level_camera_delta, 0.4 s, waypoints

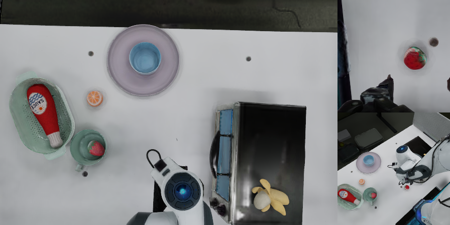R 66 925 -206, 4 98 -19, 5 19 98, 68. Camera 1061, 3 100 5, 100 -3 0

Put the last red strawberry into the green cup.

R496562491501480506499
